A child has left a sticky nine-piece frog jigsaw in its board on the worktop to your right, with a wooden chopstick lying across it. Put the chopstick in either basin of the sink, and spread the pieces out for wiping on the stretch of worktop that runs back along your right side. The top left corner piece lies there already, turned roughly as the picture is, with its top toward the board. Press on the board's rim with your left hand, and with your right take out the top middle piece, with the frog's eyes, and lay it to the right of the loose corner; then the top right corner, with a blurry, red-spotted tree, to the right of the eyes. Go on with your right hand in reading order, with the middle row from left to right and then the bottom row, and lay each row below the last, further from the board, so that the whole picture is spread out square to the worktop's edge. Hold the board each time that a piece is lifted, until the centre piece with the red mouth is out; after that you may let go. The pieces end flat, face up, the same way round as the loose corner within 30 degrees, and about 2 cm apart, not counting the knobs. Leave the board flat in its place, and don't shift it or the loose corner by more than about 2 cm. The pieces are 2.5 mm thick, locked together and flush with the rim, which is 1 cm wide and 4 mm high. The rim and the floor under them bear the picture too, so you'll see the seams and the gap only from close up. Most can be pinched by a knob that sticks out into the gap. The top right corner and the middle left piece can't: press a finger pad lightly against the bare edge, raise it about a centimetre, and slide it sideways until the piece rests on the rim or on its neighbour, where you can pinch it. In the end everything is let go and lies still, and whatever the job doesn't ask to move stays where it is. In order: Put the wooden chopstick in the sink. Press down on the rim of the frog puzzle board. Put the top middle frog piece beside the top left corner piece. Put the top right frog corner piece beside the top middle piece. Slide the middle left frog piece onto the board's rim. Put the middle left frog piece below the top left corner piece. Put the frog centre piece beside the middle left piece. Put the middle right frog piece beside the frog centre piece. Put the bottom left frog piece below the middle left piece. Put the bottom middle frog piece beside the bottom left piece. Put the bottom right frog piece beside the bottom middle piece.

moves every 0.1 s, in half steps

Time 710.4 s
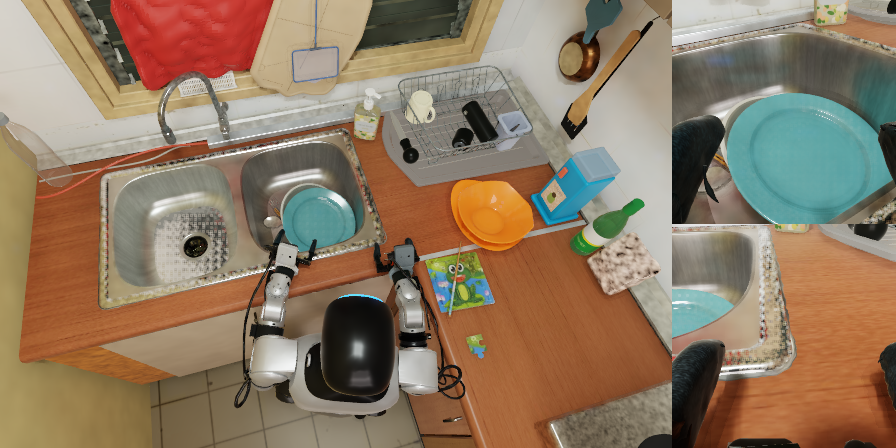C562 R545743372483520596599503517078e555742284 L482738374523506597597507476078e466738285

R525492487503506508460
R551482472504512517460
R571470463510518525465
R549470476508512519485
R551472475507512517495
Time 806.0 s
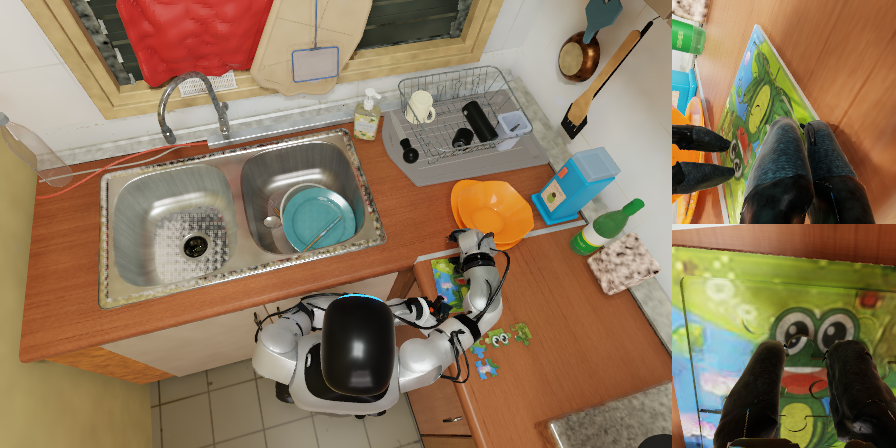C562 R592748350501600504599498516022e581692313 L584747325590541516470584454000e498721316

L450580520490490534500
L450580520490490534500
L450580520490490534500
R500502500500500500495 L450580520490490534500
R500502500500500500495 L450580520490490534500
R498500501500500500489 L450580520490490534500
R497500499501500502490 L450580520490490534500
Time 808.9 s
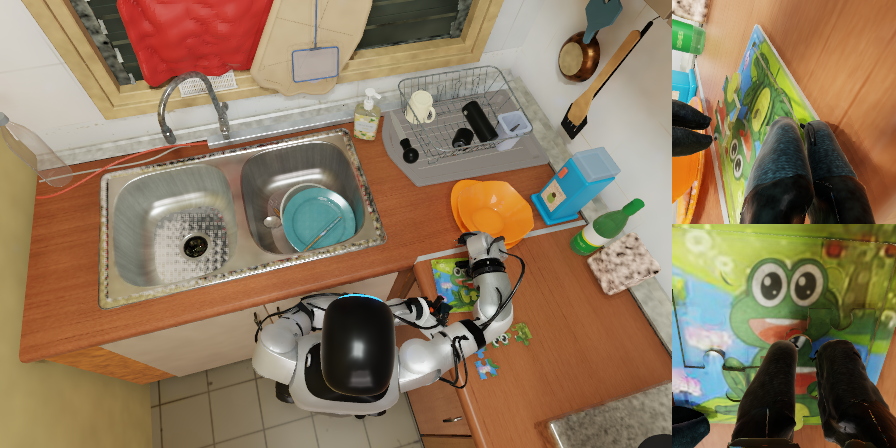C562 R597742343503600504599496514012e585689307 L584747325590541516470584454000e498721316

R506502452498492504500 L450580520490490534500
R505504455498492504500 L450580520490490534500
R511504446498492504500 L450580520490490534500
R525504427497494502500 L450580520490490534500
R510506452496494505500 L450580520490490534500
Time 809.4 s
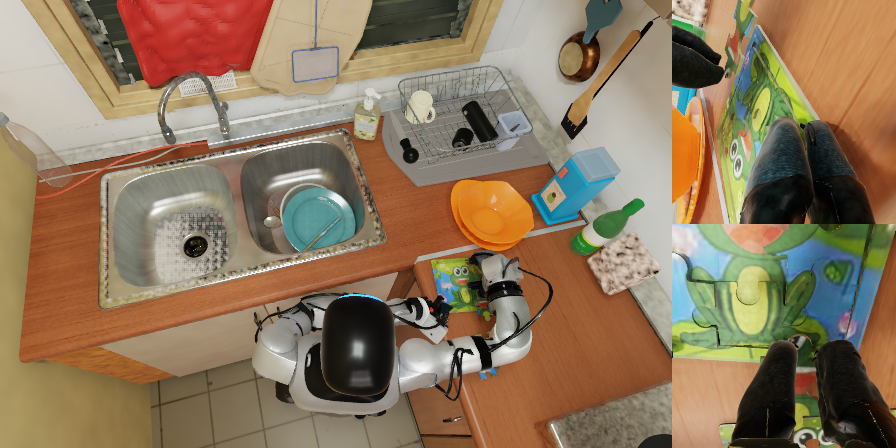C562 R602742331504600503598496517012e590686294 L584747325590541516470584454000e498721316

R509508450495492503500 L450580520490490534500
R515506441495492503500 L450580520490490534500
R528506422496494501500 L450580520490490534500
R516506450496494501500 L450580520490490534500
R515506448496494501500 L450580520490490534500
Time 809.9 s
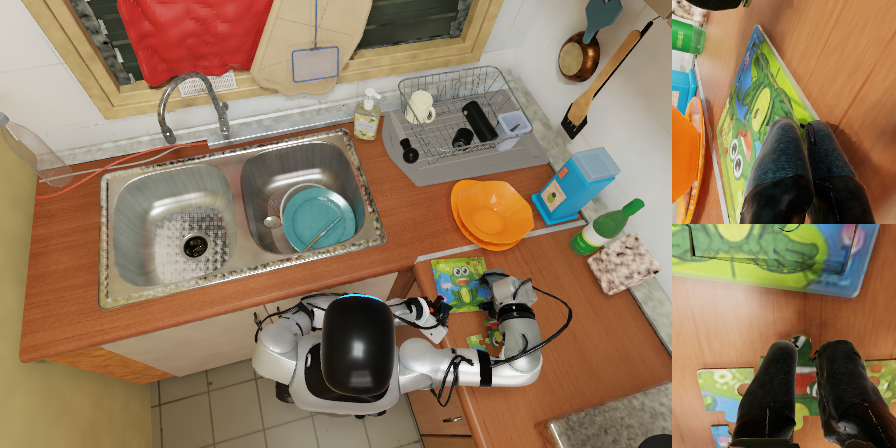C562 R606742319502600502598497521012e591683283 L584747325590541516470584454000e498721316

R519506440496494501500 L450580520490490534500
R529506426496496501500 L450580520490490534500
R518506449497494502500 L450580520490490534500
R515508458497494502500 L450580520490490534500
R513510459494496502500 L450580520490490534500
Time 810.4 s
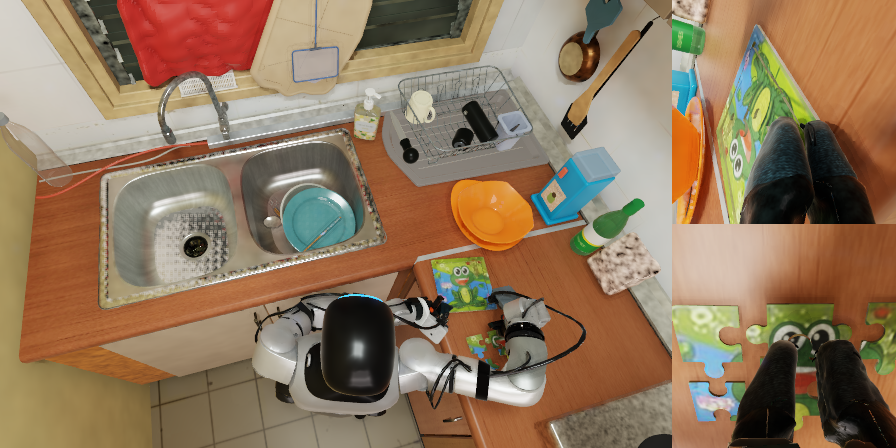C562 R611742307502600501597498524012e590681275 L584747325590541516470584454000e498721316

R516510457494498502500 L450580520490490534500
R513508462 L450580520490490534500
R513506466497498499500 L450580520490490534500
R509506474 L450580520490490534500
R506510481 L450580520490490534500
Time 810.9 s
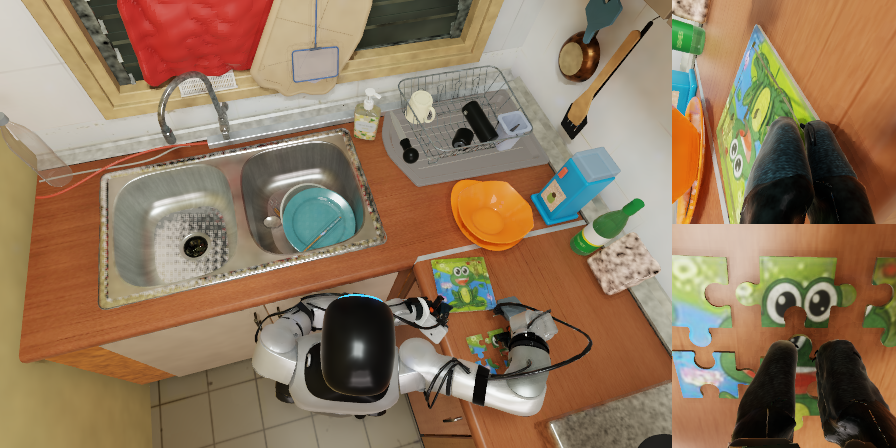C562 R613743302502600500597498526012e588680271 L584747325590541516470584454000e498721316

R506516484 L450580520490490534500
R505518482 L450580520490490534500
R505520482 L450580520490490534500
R501516484 L450580520490490534500
R501510487 L450580520490490534500
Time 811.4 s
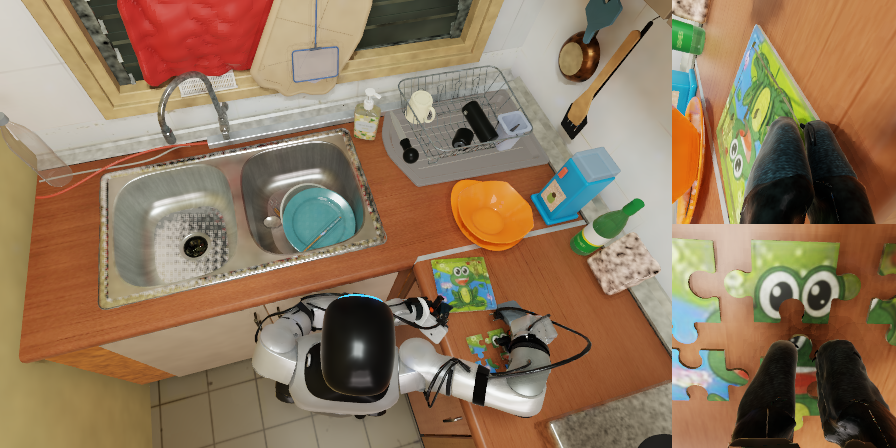C562 R614746300503600500596497527012e588680271 L584747325590541516470584454000e498721316

R499506491 L450580520490490534500
R499504491 L450580520490490534500
R499504491 L450580520490490534500
R499504491 L450580520490490534500
R499502496 L450580520490490534500
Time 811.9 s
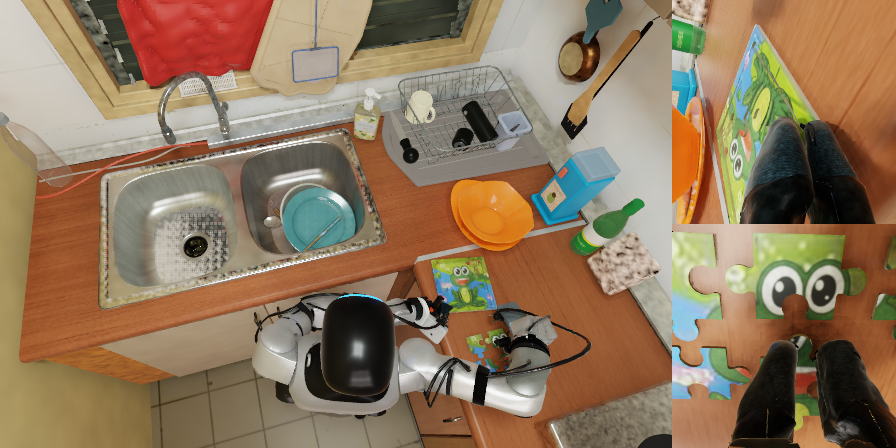C562 R614746299503600499596498526012e588680271 L584747325590541516470584454000e498721316

L450580520490490534500
L450580520490490534500
L450580520490490534500
L450580520490490534500
R500506500 L450580520490490534500
R500512500 L450580520490490534500
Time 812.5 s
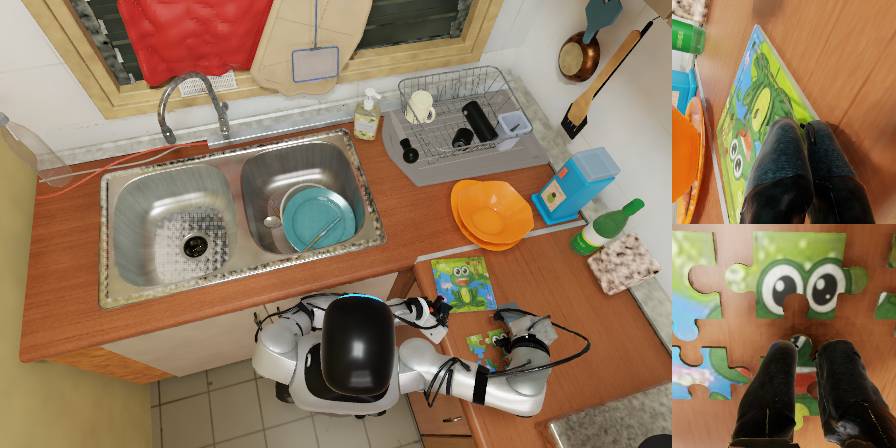C562 R614747299502600499597498526012e588680272 L584747325590541516470584454000e498721316

R500512500498500501514 L450580520490490534500
R501506497498500501510 L450580520490490534500
R501502497497500499506 L450580520490490534500
L450580520490490534500
L450580520490490534500
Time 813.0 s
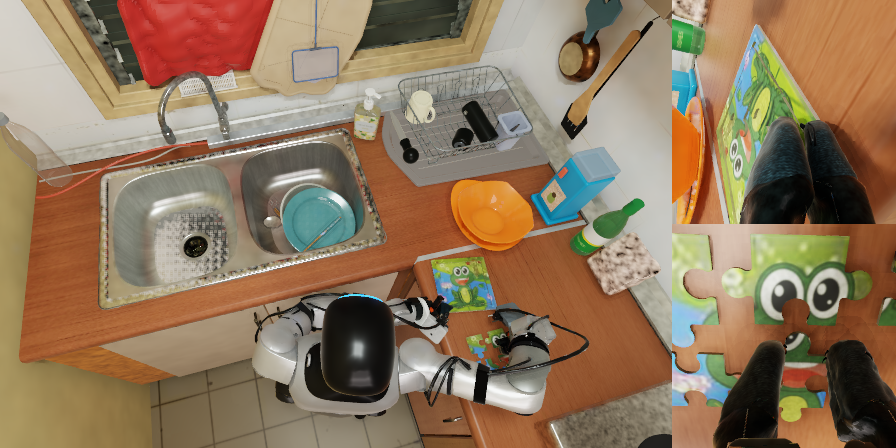C562 R614748300502600498597499526022e589680272 L584747325590541516470584454000e498721316

L450580520490490534500
R500480500 L450580520490490534500
R500460500 L450580520490490534500
R498460518501482497500 L450580520490490534500
R492474535502466496500 L450580520490490534500
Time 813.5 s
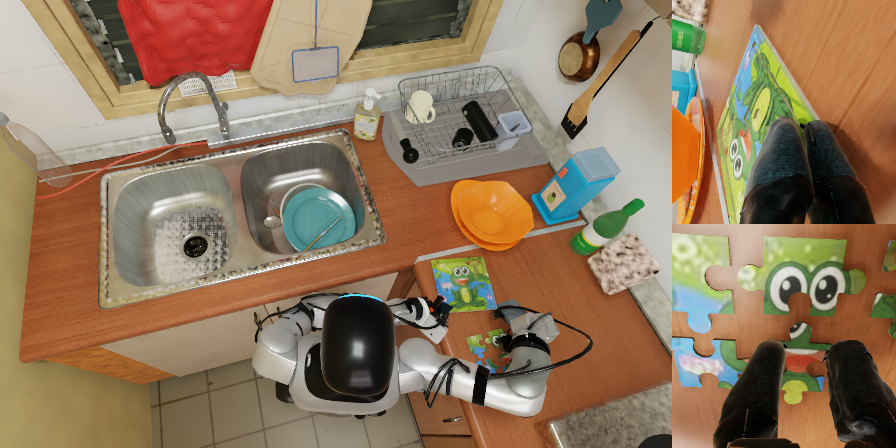C562 R613743301501600498595500530022e588679272 L584747325590541516470584454000e498721316

R485486549502454499500 L450580520490490534500
R483488553502450499500 L450580520490490534500
R483486553501450497500 L450580520490490534500
R484486555502452496500 L450580520490490534500
R484486555503452498500 L450580520490490534500
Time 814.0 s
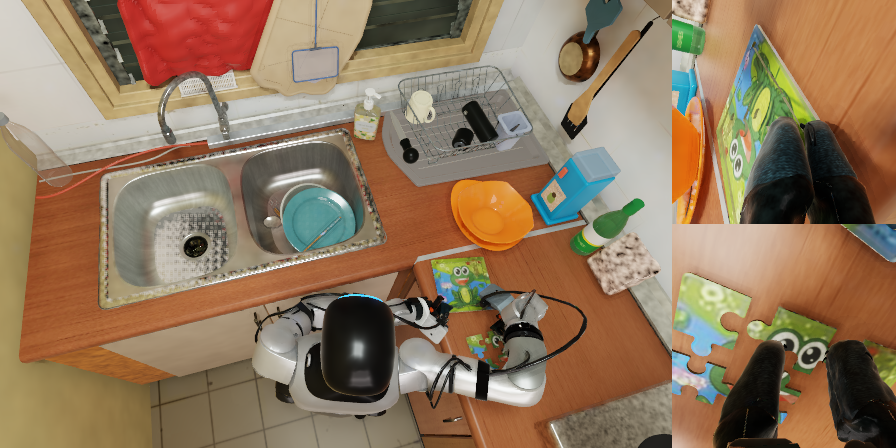C562 R609741312501600498579501562022e590681276 L584747325590541516470584454000e498721316

R484486555503452498500 L450580520490490534500
R486486554503452498500 L450580520490490534500
R486486556503450498500 L450580520490490534500
R486490556503452498500 L450580520490490534500
R486492556505452497500 L450580520490490534500
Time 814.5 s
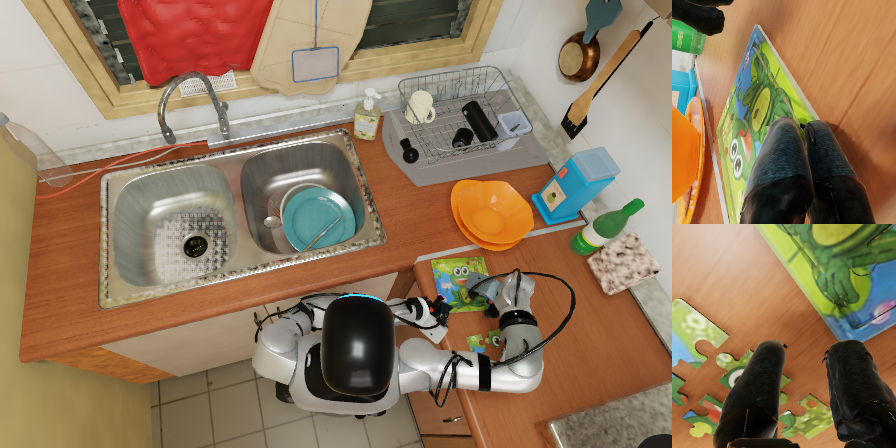C562 R604741323500600498552501585022e591683282 L584747325590541516470584454000e498721316

R486494556505452497500 L450580520490490534500
R486496556505452497500 L450580520490490534500
R484498557503452498500 L450580520490490534500
R486496556503452498500 L450580520490490534500
R484496557506452498500 L450580520490490534500
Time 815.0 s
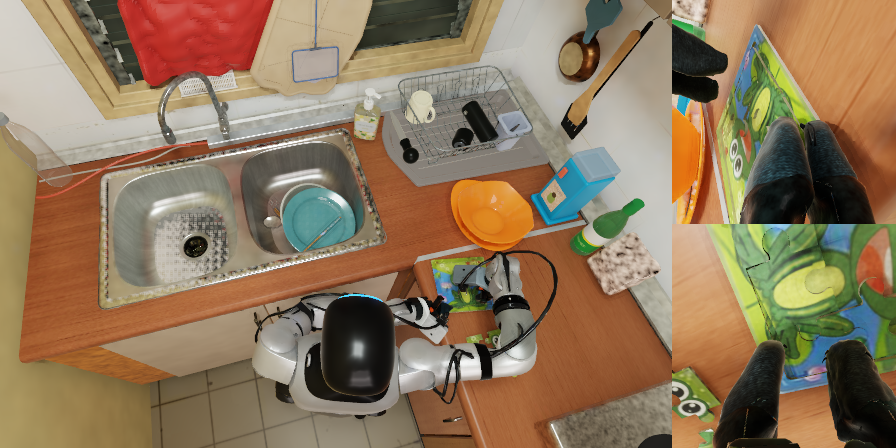C562 R600742333501600498522502598022e591687289 L584747325590541516470584454000e498721316

R486496554506454498500 L450580520490490534500
R490494538504468499500 L450580520490490534500
R492496535504474499500 L450580520490490534500
R494498531504478499500 L450580520490490534500
R491498533506478498500 L450580520490490534500
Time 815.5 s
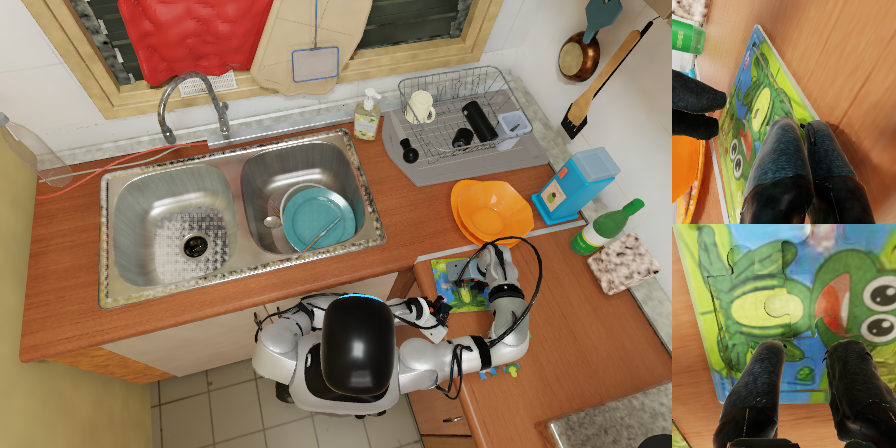C562 R597744341501600499495501600022e590690296 L584747325590541516470584454000e498721316

R495494525506484498500 L450580520490490534500
R498498518504490499500 L450580520490490534500
R497502514504494499500 L450580520490490534500
R497506514504494499500 L450580520490490534500
R498510511504494499500 L450580520490490534500
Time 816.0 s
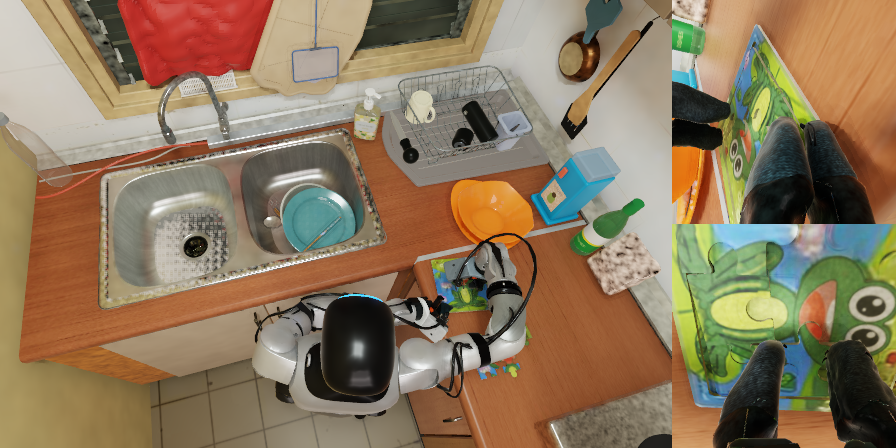C562 R597745344501600500489500599022e590691298 L584747325590541516470584454000e498721316

R498510511504494499500 L450580520490490534500
R498504508 L450580520490490534500
R498498508 L450580520490490534500
R497496507 L450580520490490534500
R497496507 L450580520490490534500
R497496507 L450580520490490534500
R499494506 L450580520490490534500
R499494506 L450580520490490534500
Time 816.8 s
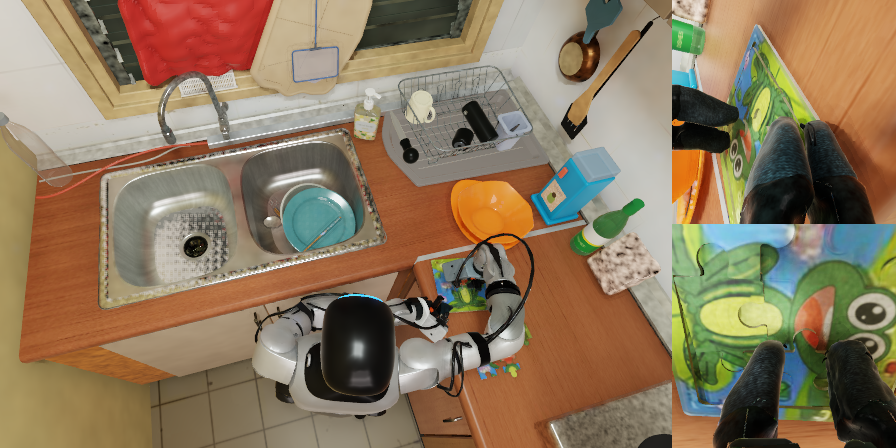C562 R597747344501600501487500599022e590692299 L584747325590541516470584454000e498721316

R499496506 L450580520490490534500
R499498503 L450580520490490534500
L450580520490490534500
L450580520490490534500
L450580520490490534500
L450580520490490534500
R499500503 L450580520490490534500
R498502504500498500500 L450580520490490534500
R499508503 L450580520490490534500
R501514502 L450580520490490534500
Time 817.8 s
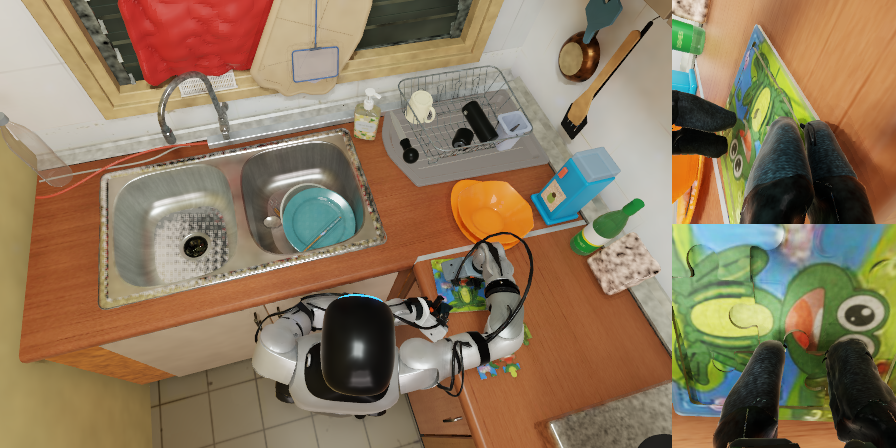C562 R596747346501600502486498599022e590692299 L584747325590541516470584454000e498721316

R502512499 L450580520490490534500
R501508497 L450580520490490534500
R501504497 L450580520490490534500
R501504497 L450580520490490534500
R501504497 L450580520490490534500
R501504497 L450580520490490534500
L450580520490490534500
L450580520490490534500
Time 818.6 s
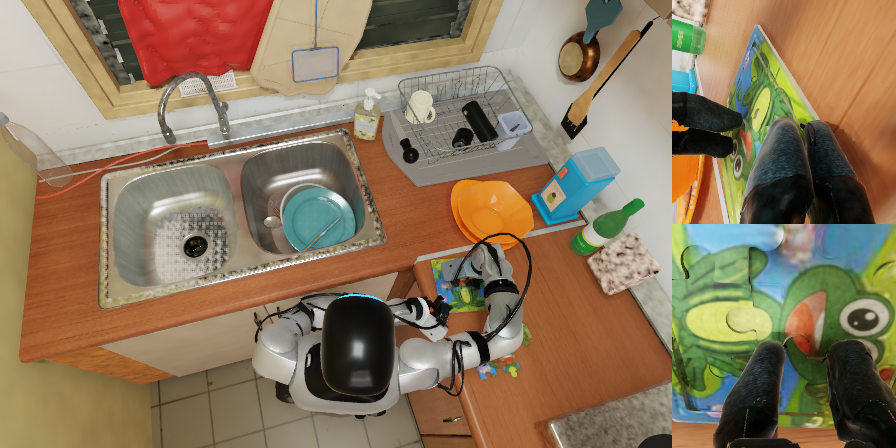C562 R596748345501600502486499599022e589692300 L584747325590541516470584454000e498721316

L450580520490490534500
L450580520490490534500
R502500499500500500494 L450580520490490534500
R502502499500500500495 L450580520490490534500
R501502497498500501489 L450580520490490534500
R501500497498500501491 L450580520490490534500
R499500498497500499492 L450580520490490534500
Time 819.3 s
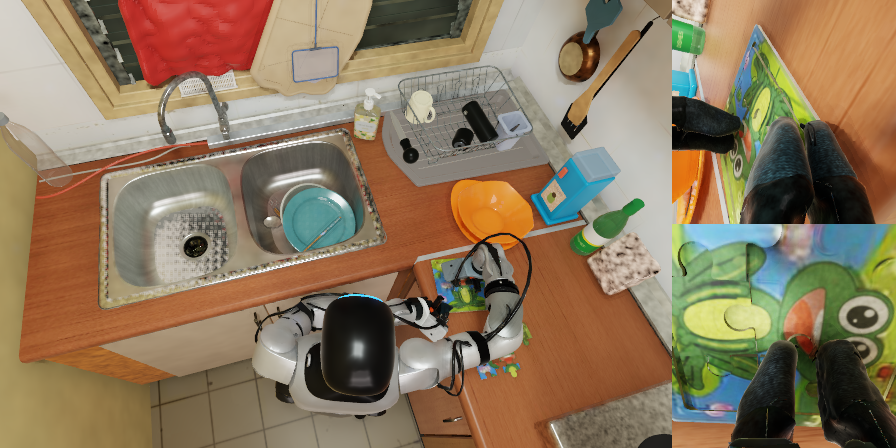C562 R597748346501600502486498599012e589692300 L584747325590541516470584454000e498721316

R499500498498500501493 L450580520490490534500
R499500498500500500495 L450580520490490534500
R498500501500500500495 L450580520490490534500
R500494500500500500504 L450580520490490534500
R500488500 L450580520490490534500
